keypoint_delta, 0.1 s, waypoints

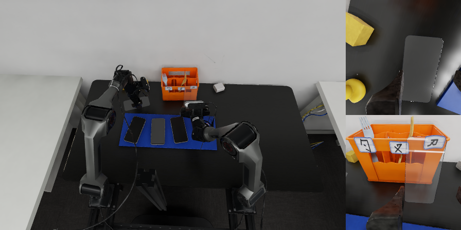R 99 844 538, -8 39 92, 100 1 8, 85. L -198 881 590, 12 99 6, 35 2 -94, 83. Camera 921, 0 87 49, 100 0 0

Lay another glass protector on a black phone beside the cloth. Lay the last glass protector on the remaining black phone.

R489502509513485510504484502 L491501507502498492511499505
